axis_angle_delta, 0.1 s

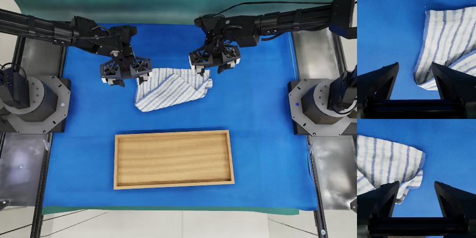R 112 -105 58, -2 -1 -100, 18 -98 0, 51. L 69 158 57, 0 1 -100, 16 -99 -1, 47. Camera -278 8 790, 29 -1 -96, 1 -100 1

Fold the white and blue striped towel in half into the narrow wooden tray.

right position: 0.5 0.2 0.9; rotation: 0.86 -0.37 -0.35 1.1; gripper: 5.0
left position: 0.1 -0.2 0.6; rotation: -0.85 -0.45 0.27 0.7; gripper: 4.7
